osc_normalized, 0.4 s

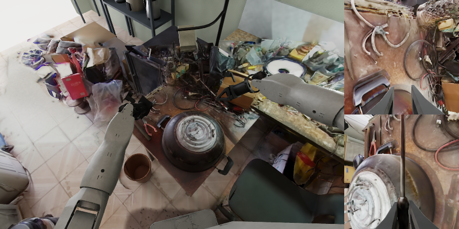R 645 -296 207, 21 71 -67, 41 -68 -60, 14. L 709 62 172, 59 -45 -68, 29 -66 69, 21. Base. Head -12 58. Camera 170 46 915, 52 -10 -85, -22 -98 -2

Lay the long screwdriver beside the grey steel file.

[-0.067, 0.336, 0.264, 0.410, 0.148, -0.154, 1.00, -0.065, -0.055, 0.258, -0.354, -0.112, -0.108, 0.55, 0.000, 0.000, 0.000, 0.000, 0.000]
